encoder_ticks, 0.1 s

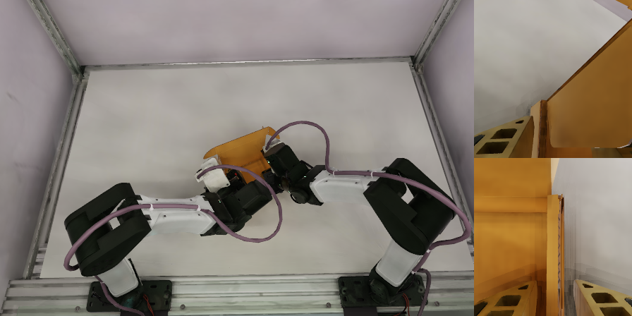R joints 42 100 46 0 11 14, 314 -63 23, 55 24 -80, 40 -92 0, 25. L joints -61 97 46 -9 -55 -80, 283 74 82, 86 14 -50, 36 -85 38, 37. Camera -141 21 943, 49 2 -87, -1 -100 -3
2531,3184,2569,2044,2174,2208,25,1358,3147,2571,1949,1420,1134,37

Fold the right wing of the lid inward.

2531,3165,2565,2046,2174,2209,26,1336,3156,2590,1915,1410,1107,38
